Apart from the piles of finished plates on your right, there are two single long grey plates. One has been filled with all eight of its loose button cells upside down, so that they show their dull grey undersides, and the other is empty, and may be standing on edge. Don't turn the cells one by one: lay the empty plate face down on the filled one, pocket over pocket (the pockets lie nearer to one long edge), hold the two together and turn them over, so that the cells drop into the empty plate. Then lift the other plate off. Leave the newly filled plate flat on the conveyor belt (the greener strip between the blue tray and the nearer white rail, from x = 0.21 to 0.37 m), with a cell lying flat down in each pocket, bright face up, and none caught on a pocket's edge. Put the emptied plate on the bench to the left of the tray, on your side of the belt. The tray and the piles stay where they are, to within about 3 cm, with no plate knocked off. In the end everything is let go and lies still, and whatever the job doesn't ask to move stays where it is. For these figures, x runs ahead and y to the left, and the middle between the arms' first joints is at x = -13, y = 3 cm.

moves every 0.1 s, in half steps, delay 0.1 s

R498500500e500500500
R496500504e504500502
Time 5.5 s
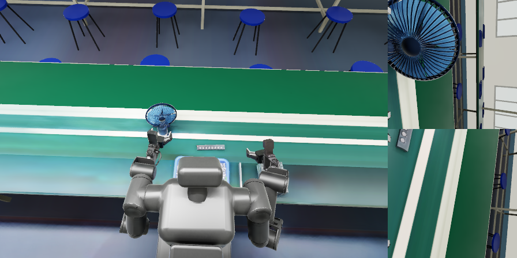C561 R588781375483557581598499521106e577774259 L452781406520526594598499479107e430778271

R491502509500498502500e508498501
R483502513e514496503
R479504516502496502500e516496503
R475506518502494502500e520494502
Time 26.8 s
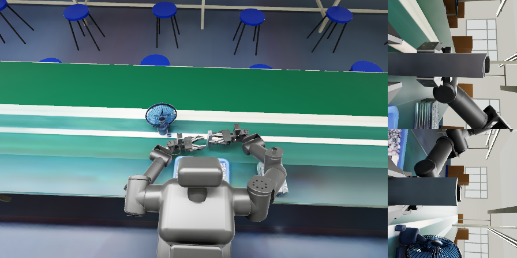C561 R523791392401500487487499599033e595749332 L518801391599500513513500401049e429777311

L514500499
L516498501e497494514
L520498500e497494516
L516502501
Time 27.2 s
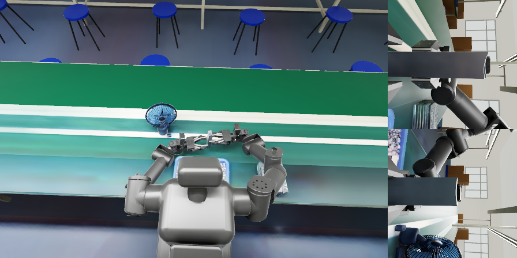C561 R523791392401500487487499599033e595749332 L521800392599500513513500401048e430777313

L516500501
L514498501
L510500499
L504500500
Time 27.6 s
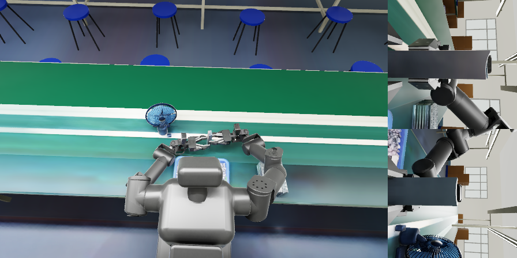C561 R523791392401500487487499599033e595749332 L523800392599500513513501401048e431776314

L504500498500500500460
L502498498500500498460
L502500498500500500464
L502500500500500500468e495496506
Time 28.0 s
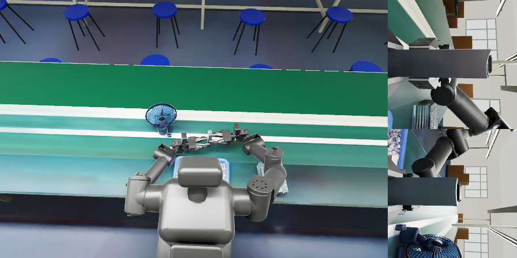C561 R523791392401500488488499599033e595749332 L524800392599500513513501401033e431776314

L502500500500500500468
L502500500500502500468
hold
hold
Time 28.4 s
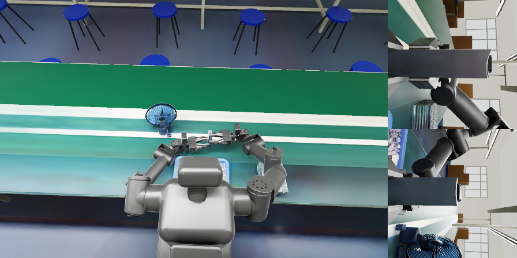C561 R523791392401500488488499599033e595749332 L524801392599500512512501401033e430776315

hold
hold
R498500498500500500520
R498500498500500500520
R498500500500500500518
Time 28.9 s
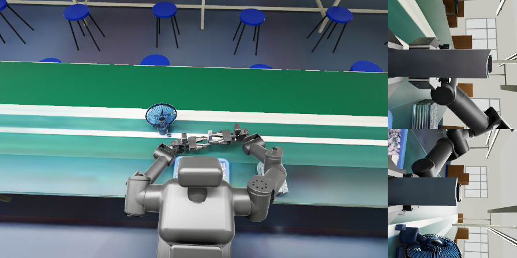C561 R522791392401500487487499599040e595749332 L524801392599500512512501401033e430776315

R504502504498500500506 L496498502
R504502504 L496498502
hold
hold
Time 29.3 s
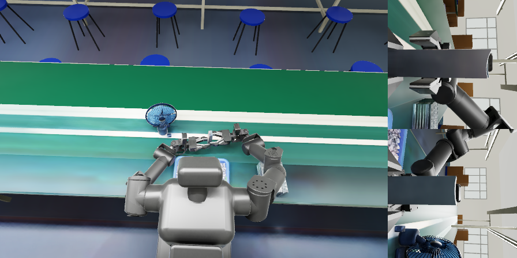C561 R522791392401500487487499599052e594749332 L524801391599500512512501401033e430776315

R530500504
R561500507
R553502510
R553500506502504498500 L496502500499500514490
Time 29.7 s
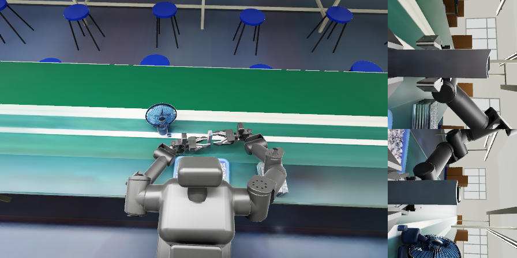C561 R530791393401500487487500599052e595749332 L524800392599500512512501401033e429775315

R562498501500504500500 L492504501496500526490
R560500501 L494500496500502522490
R556500497500510500500 L498498496502504522490e463484513
R563498491500514500500 L496504496498504528490e463480517
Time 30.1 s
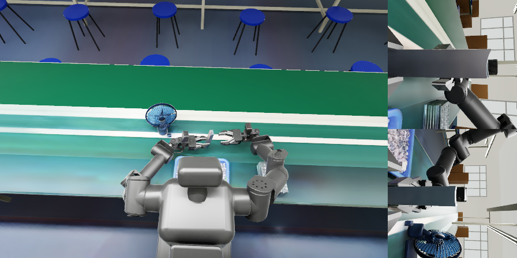C561 R540791393401500490490500599052e598749330 L522801392598515512512500401033e423774316

R567498489500512500500 L494498498500504526490
R563496489500512500500 L496498498500504524490
R565496487500512500500 L494504498500502528490
R565498487500512500500 L494500500502502524490
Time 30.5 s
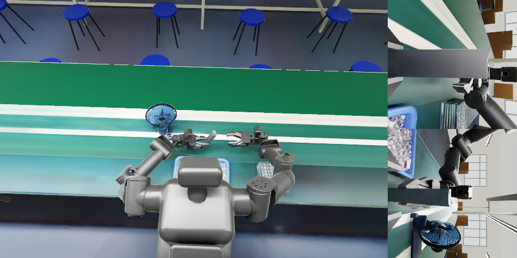C561 R553790391400500499499499600052e605747324 L520803392594534510511501401033e418770319

R563498487500512500500 L496500498500504524490
R567498487498514500500 L494506498498504528490
R563498487498512500500 L494500498500504524490
R533498491 L492500499500504528490
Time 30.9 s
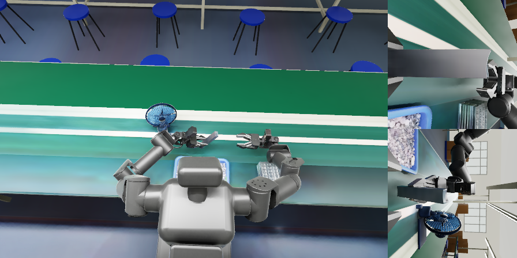C561 R566790389400500509509500600052e610745319 L519804392586550509509501400033e416767324

R508500497 L490508499499504536490
L492502501501504538490
L492504501501504538490
L494506498499504538490
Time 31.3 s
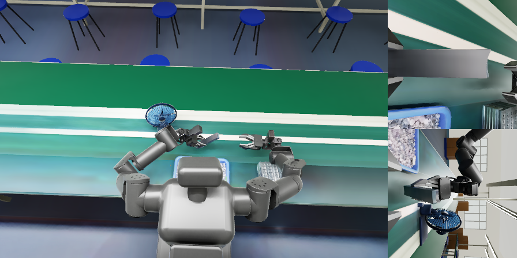C561 R568790388401500510510500599052e612745317 L515806392570571507507502400033e417762331

L492508501499504538490
L492510501499506538490
L492514501499506538490
L490518503499504540490
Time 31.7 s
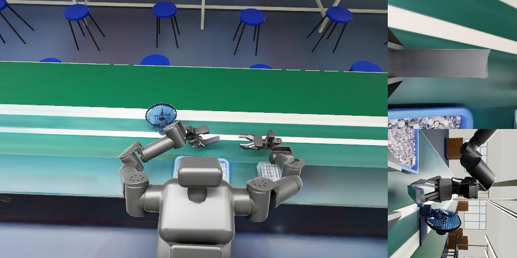C561 R568790388400500510510500600052e612745318 L513808392549587504505502400033e423756342

L488520503499504540490
L488520503499504540490
L484520503499504540490
L486522505499504540490
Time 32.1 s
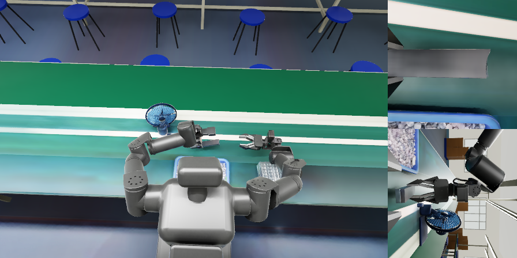C561 R568790388400500510510500600052e612745318 L510813392523597501502500400033e433748351

L487524507499502538490
L490516505502502524490
L494512504503502512490
L494516504
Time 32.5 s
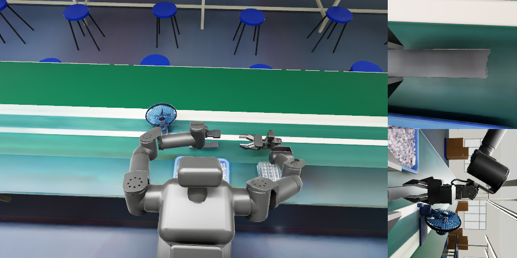C561 R568790388400500510510500600052e612745318 L508816392503600500500500400033e443743356

L498516502
L498514502
L500514500
L500514500500500502490
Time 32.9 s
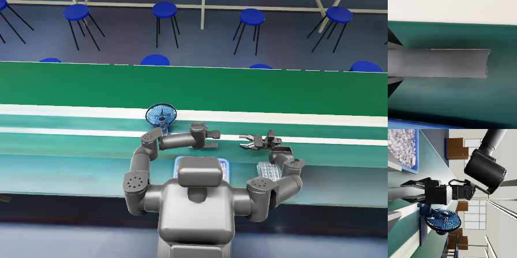C561 R568790388400500510510500600052e612745318 L507819393502600500500500400033e444743355

L500514498
L500512500
L500508500
L500504500
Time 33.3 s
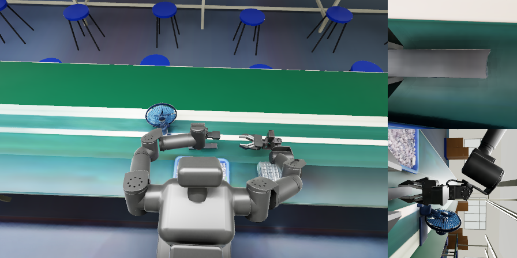C561 R568790388400500510510500600052e612745318 L507821393501600500501500400033e445744355

hold
hold
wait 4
L500506500
L500514500
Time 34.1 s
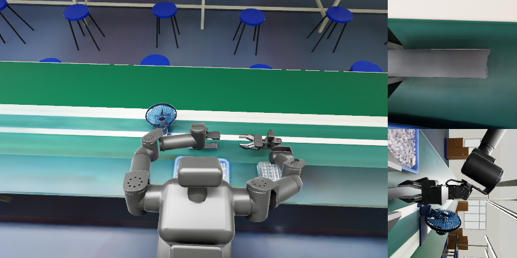C561 R568790388400500510510500600052e612745318 L507821393501600500500500400033e445745355

L500514500
L500512500
L500506500
hold
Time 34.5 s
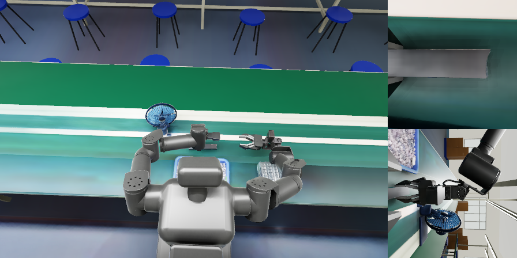C561 R568790388400500510510500600052e612745318 L507824393501600500500500400033e445746354

L500500500500500502514
L500500500500500502513
L500500498500500500511
hold
